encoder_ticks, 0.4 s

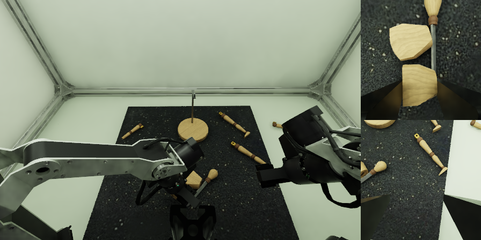R joints 29 52 48 -63 6 18, 186 -216 160, 38 9 -92, 18 -98 -2, 76. L joints -55 95 55 -36 -2 -14, 184 29 48, 14 -18 -97, -67 -74 4, 41. Camera -44 9 591, 70 4 -71, 3 -100 -3
2376,2636,2592,1336,2121,2248,76,1420,3126,2669,1635,2031,1892,41

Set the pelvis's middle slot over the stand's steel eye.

2439,2550,2506,1461,2132,2202,75,1535,3076,2728,1533,2198,1963,30
